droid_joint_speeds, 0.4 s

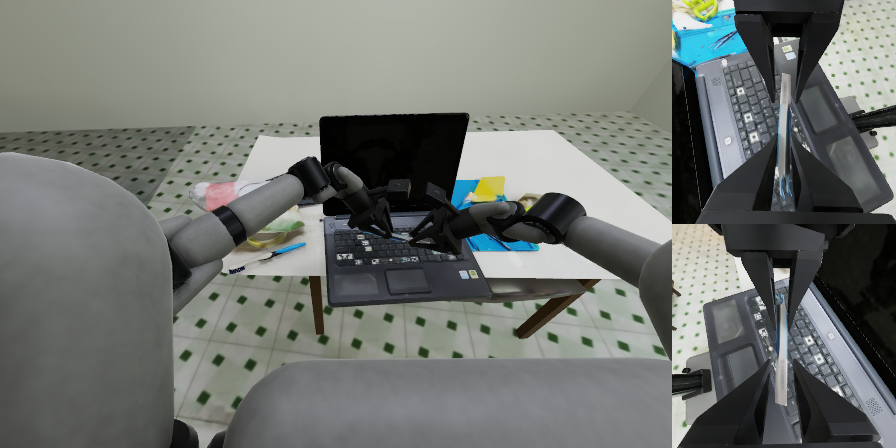R joints -6 67 -18 -131 28 28 -43, 468 -120 90, 24 70 -67, 95 -32 0, 26. L joints -34 26 -44 -97 -3 19 -73, 487 -62 90, -21 -64 -74, -95 32 0, 15. Torso joints 600. Base. Camera 64 59 551, 70 0 -72, 0 -100 0

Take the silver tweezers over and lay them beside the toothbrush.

[0.01, 0.19, 0.14, -0.06, 0.22, -0.04, 0.05, 0.78, 0.01, 0.12, 0.03, -0.04, 0.02, -0.03, -0.01, 1.00, 0.000, 0.000, 0.000, 0.000]
